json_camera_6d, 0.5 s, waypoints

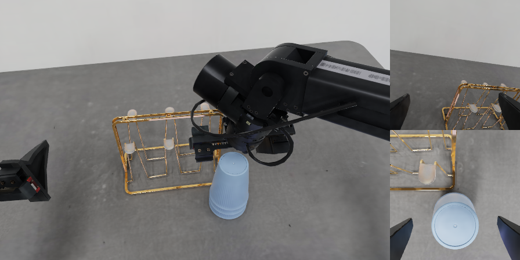R 74 41 563, -5 37 93, 99 -10 9, 86. L -244 31 413, 15 -59 79, 95 -13 -29, 90. Camera 623, 0 -67 -74
{"right": {"position": [0.074, 0.041, 0.563], "rotation": [-0.121, -0.924, 0.362, 0.992, -0.096, 0.087], "gripper": 0.086}, "left": {"position": [-0.244, 0.031, 0.413], "rotation": [-0.276, -0.794, -0.542, 0.949, -0.134, -0.286], "gripper": 0.090}}

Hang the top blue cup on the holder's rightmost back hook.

{"right": {"position": [0.073, 0.066, 0.590], "rotation": [-0.141, -0.888, 0.437, 0.989, -0.111, 0.094], "gripper": 0.076}, "left": {"position": [-0.244, 0.031, 0.412], "rotation": [-0.276, -0.794, -0.542, 0.949, -0.134, -0.286], "gripper": 0.090}}
